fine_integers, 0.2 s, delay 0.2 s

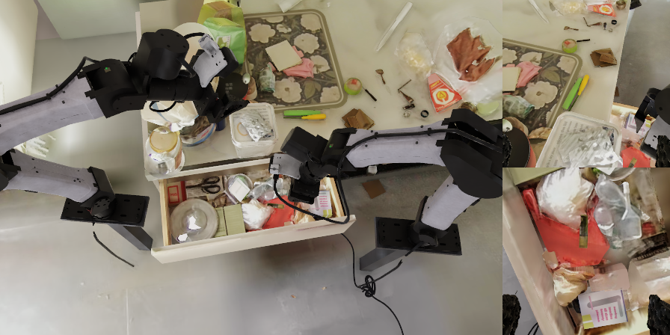R 103 -83 446, 2 26 -96, 100 -10 -1, 80. L 198 81 723, 42 -77 -49, -88 -47 -1, 89. Camera -261 19 1340, 41 2 -91, 9 -100 2
10345,-8324,44611,-21803,-19793,-2845,7952,19753,8147,72251,20058,-12055,11838,8893

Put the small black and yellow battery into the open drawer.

done
